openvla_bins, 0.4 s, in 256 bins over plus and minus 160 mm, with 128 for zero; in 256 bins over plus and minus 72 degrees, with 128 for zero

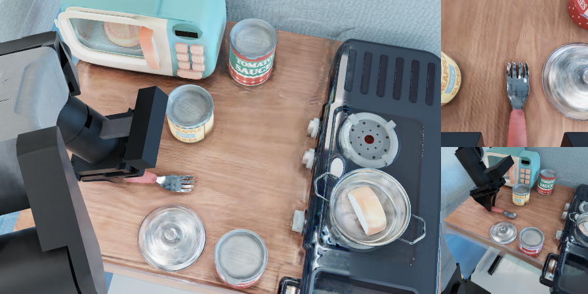R -141 35 773, 49 41 77, -13 91 -40, 18. Camera 747, 0 -38 -92

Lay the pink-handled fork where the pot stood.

128 127 128 128 128 128 12
